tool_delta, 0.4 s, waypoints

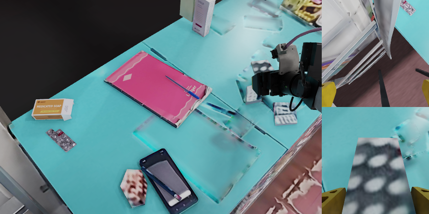R 308 603 567, -18 63 75, 98 2 22, 71. L -397 391 179, -2 90 43, 100 -1 6, 94. Camera 698, 0 79 61, 100 0 0

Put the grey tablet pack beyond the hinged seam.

R519583524470496523494 L500500500
